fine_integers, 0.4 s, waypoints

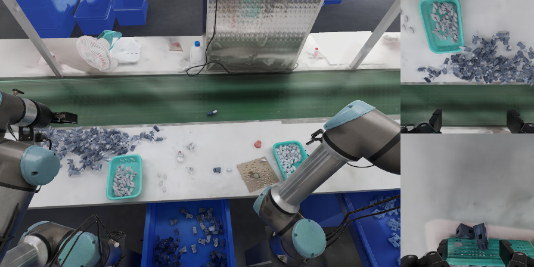R 423 -608 47, -12 64 -76, -98 -18 0, 73. L 381 440 428, 48 -1 -88, 2 100 -1, 87. Camera -93 -2 1047, 54 -4 -84, -5 -100 1
42286,-60849,4730,-19920,16597,7386,7277,38105,43959,42810,175,26424,-162,8736

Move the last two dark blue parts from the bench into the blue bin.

41956,-58469,1990,-19957,16585,7372,7250,38107,43962,42810,174,26424,-160,8756
